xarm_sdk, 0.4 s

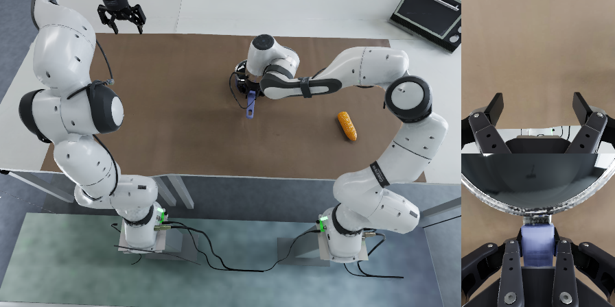R 502 -25 68, 11 7 -99, -11 -99 -8, 38. L 562 437 343, -3 -3 -100, 0 -100 3, 88. Camera -245 23 1077, 42 3 -91, 5 -100 -1
right.set_servo_cartesian([502.1, -24.9, 68.3, -175.5, -5.9, -6.7])
right.set_gripper_position(368)
left.set_servo_cartesian([562.2, 437.0, 343.4, 178.5, 1.6, 0.0])
left.set_gripper_position(850)

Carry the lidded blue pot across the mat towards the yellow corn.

right.set_servo_cartesian([508.7, -87.8, 77.7, -174.7, -6.0, -12.2])
right.set_gripper_position(0)
